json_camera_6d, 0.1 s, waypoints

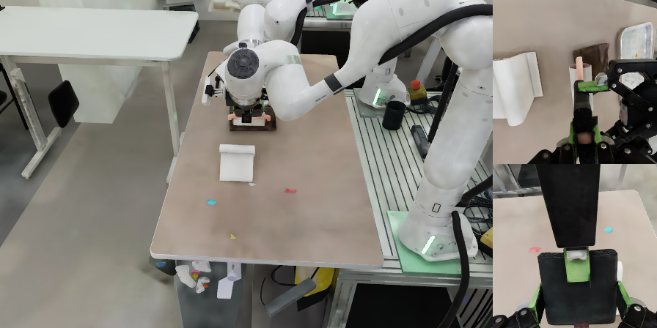R 6 -157 1272, -4 98 -21, -100 -3 3, 82. L 6 -167 1239, 3 15 99, 4 -99 14, 19. Camera 869, 0 -77 -64
{"right": {"position": [0.006, -0.157, 1.272], "rotation": [-0.025, -0.209, -0.978, -0.999, -0.030, 0.032], "gripper": 0.082}, "left": {"position": [0.006, -0.167, 1.239], "rotation": [-0.999, -0.035, 0.031, 0.039, -0.989, 0.144], "gripper": 0.019}}

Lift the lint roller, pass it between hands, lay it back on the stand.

{"right": {"position": [0.006, -0.158, 1.272], "rotation": [-0.018, -0.210, -0.977, -0.999, -0.039, 0.027], "gripper": 0.042}, "left": {"position": [0.005, -0.168, 1.237], "rotation": [-0.999, -0.030, 0.031, 0.034, -0.989, 0.141], "gripper": 0.048}}
